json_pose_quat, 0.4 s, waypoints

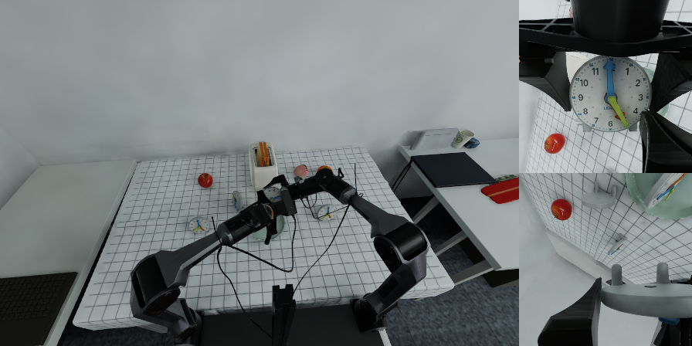R 336 -4 230, 14 79 -60, -82 -25 -51, 92. L 285 3 237, 56 -21 -80, -82 -26 -50, 0. Camera -112 53 874, 67 -2 -74, -6 -100 -2
{"right": {"position": [0.336, -0.004, 0.230], "rotation": [0.420, -0.775, 0.448, 0.151], "gripper": 0.092}, "left": {"position": [0.285, 0.003, 0.237], "rotation": [0.099, -0.737, 0.599, -0.299], "gripper": 0.000}}

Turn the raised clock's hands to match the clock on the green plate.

{"right": {"position": [0.336, -0.005, 0.230], "gripper": 0.078}, "left": {"position": [0.294, 0.009, 0.231], "rotation": [0.108, -0.739, 0.595, -0.298]}}
